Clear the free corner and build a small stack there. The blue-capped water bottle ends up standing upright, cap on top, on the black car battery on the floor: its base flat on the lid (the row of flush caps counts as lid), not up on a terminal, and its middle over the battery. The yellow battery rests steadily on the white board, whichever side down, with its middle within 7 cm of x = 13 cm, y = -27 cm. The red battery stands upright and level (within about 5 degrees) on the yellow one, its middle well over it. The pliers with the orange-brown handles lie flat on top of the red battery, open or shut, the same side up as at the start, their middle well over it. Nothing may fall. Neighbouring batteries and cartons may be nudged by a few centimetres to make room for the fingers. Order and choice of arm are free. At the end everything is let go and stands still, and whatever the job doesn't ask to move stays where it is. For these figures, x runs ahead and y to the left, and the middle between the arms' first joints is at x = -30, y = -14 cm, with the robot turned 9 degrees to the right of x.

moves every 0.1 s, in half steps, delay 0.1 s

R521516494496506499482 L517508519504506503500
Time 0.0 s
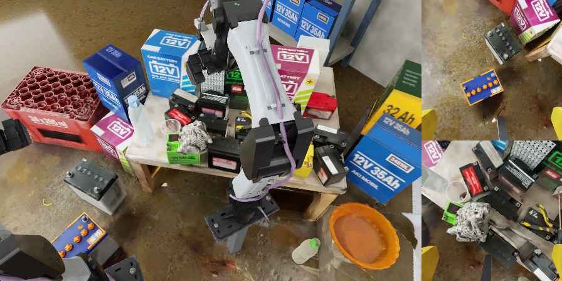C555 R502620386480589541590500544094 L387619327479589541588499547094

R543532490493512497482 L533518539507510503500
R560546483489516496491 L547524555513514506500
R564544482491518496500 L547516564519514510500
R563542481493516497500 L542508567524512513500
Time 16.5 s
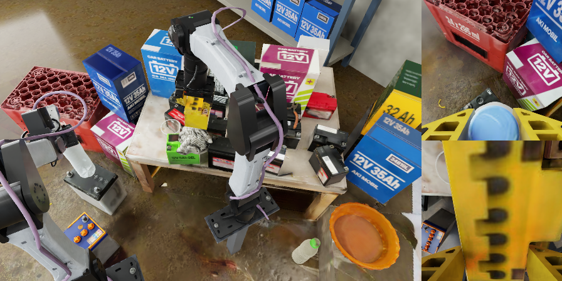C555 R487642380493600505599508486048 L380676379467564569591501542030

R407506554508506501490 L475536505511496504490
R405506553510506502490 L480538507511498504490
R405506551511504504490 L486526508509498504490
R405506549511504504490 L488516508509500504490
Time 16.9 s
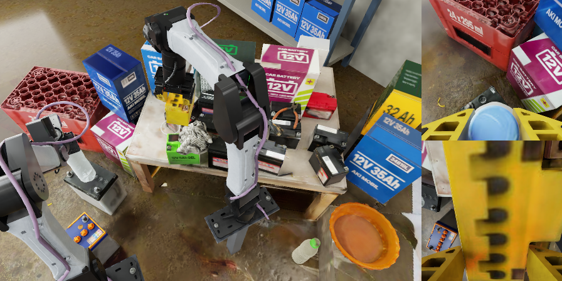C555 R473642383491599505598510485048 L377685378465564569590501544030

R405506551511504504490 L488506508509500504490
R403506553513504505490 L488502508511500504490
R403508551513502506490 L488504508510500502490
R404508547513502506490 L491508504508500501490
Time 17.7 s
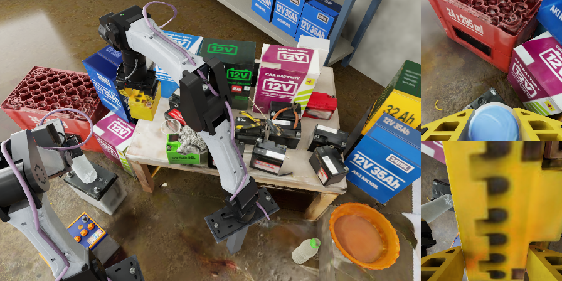C555 R446645389486599507598515486048 L376690379464561570590501544030

R442576538503502493490 L496504499
R457584537502502490490 L496504499
R471588533500502490490 L496504497
R478588529500500488490 L496504497
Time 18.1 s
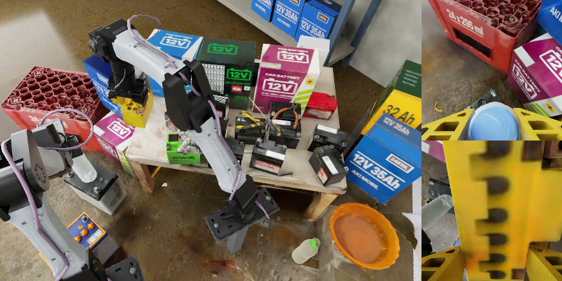C555 R438657391490599502598510485048 L376690380464561571590501544030

R483592527500500488490 L496504497
R486600522499500486490 L498502498
R488608518499498486490
R494612513499498486490
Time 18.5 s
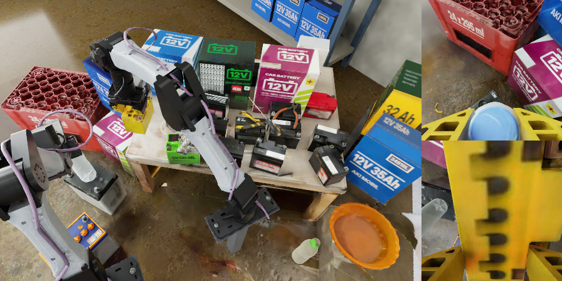C555 R436668393493600499599506484048 L375690380464560572589501545030

R499588508500498488490
R501578506502498488490
R502568509504500491490
R502564509503500493490
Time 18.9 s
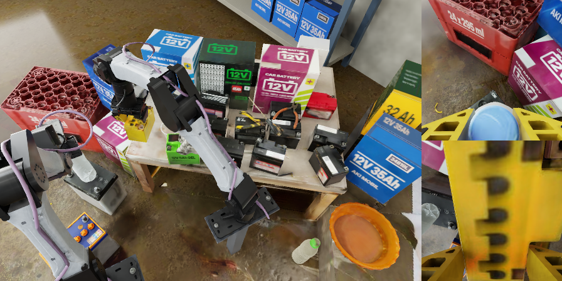C555 R434679394496600497599504484048 L375690380464560572589501545030

R505558507504500491490
R507558505502498490490
R509554504502498490490
R510554502502498490490
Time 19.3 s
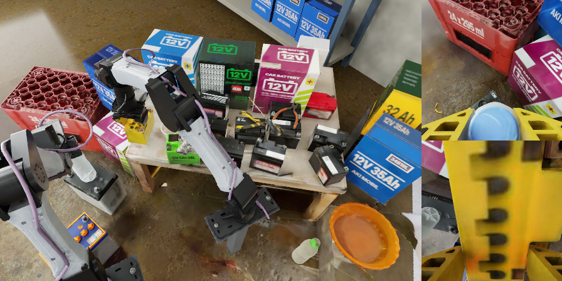C555 R433684394495600498599505484048 L375690380464560572589500545030

R512548502502498488490
R512546502502500488490
R512544502502498488490
R512546502502498490490
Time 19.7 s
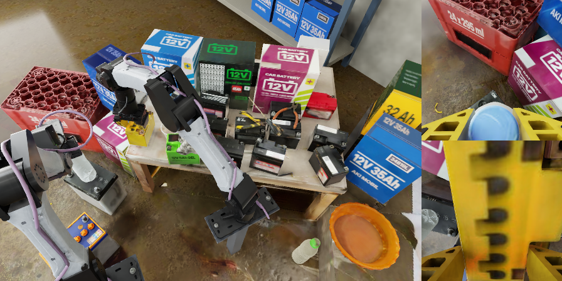C555 R433687395495600498599505484048 L375690380464560572589500545030

R514548501502498488490
R514546499500498488490
R514540501500498488490
R514534501500498488490
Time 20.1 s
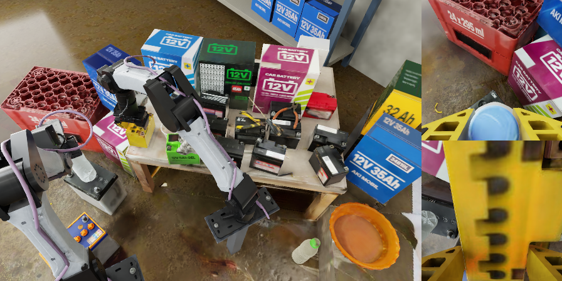C555 R433689395495600498599505484048 L375690380464560572589500545030

R512530500502500488490
R514528501502500490490
R514526501502498490490
R514526501502498490490
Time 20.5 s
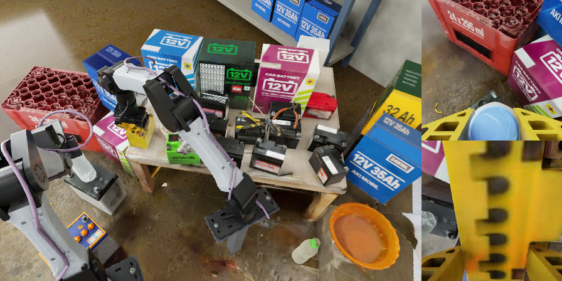C555 R433690394495600498599505484048 L375690380464560572590500545030

R514520501502498490490
R512512502501500492490
R510508502501500494490
R510506502
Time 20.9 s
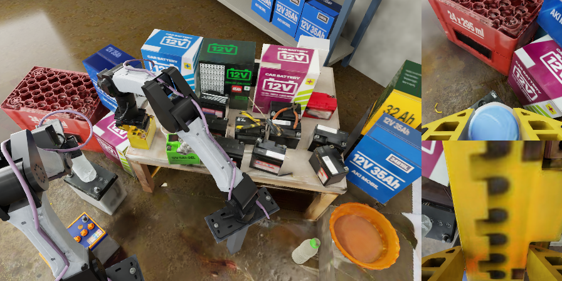C555 R434692394498600499599502485048 L375690380464560572590500545030

R508506500
R506504499
R506504499
R507504497
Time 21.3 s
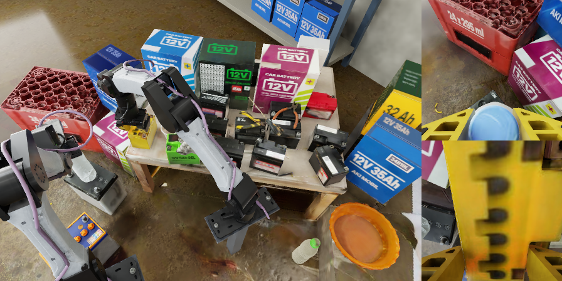C555 R434693395499600500599501485048 L375690380464560572590500545030

R505504497
R505504497
R503504496
R503504496
R503504496
R502504498
R502504498
hold
R499502496
R499502496
hold
R500502498498500500520 L500502500500500500535
R500502498498500500520 L500502500500500500535
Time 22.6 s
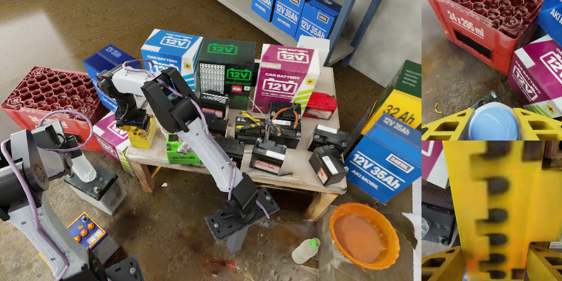C555 R434693395499600500599501485048 L375690380464559572590500545032

R498502498498500500518 L500502500500500500530
R497502495 L501508494
R499502496 L503512494494500497500
R501504496 L503512493494500497500
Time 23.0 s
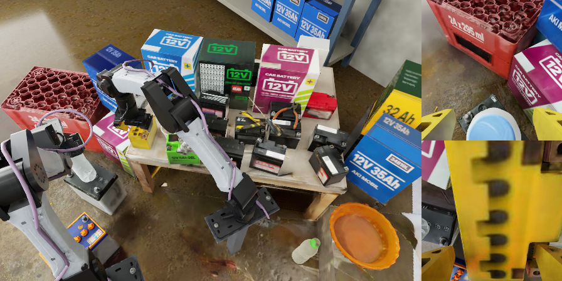C555 R434693395499600501599501485067 L375689380463558573590500544064

R501504496 L503512493494498497500
R499504496 L501510494
R499504496 L501510494
R499506496 L501506496
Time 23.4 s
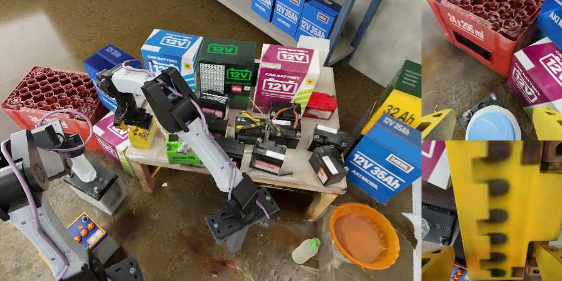C555 R434692395499600501599501485067 L375689380464559572590500544064

R501508496
R503486496 L507488483
R502464498 L516474468
R506438499 L521458451
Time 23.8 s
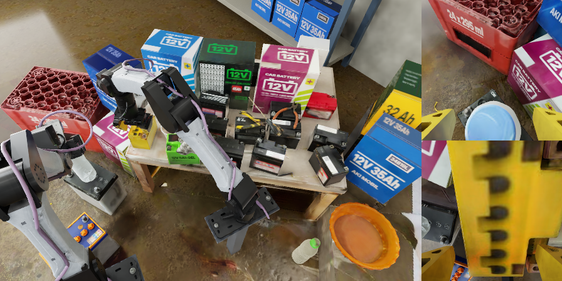C555 R434691395499600500599501485067 L376689378464560571590500545064

R510420500 L522448447
R519412495 L518450444
R525402495 L517456442
R536398494500502500500 L514462437
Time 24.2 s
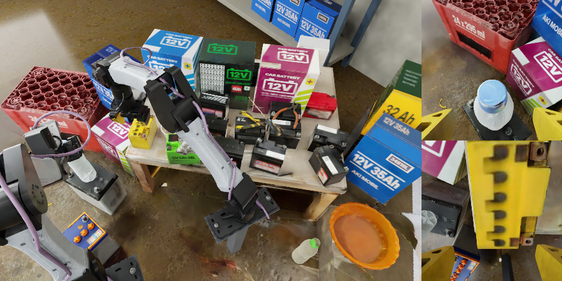C555 R433681395499600500599501485067 L380680370463558573589500545064

R544398494502504502500 L514464437
R563410491502510502521 L516464438494502499500
R572422495500514502522 L518466438494504499500
R585448493500520500512 L517472440492504499500
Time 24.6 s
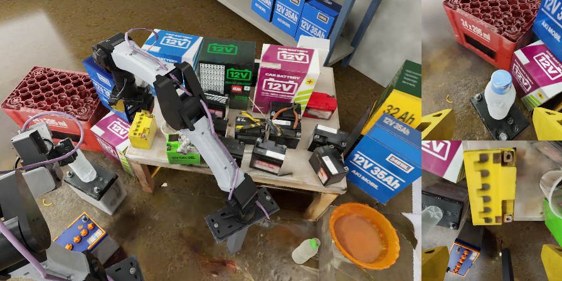C555 R439667396496600502598504482082 L381670361462557573588500547064

R591470493498524500500 L517478444491504496500
R593492493498528500500 L513496462491504496500
R587496500502530502500 L512512478491506496500
R582498505507530505500 L510526490491506496500
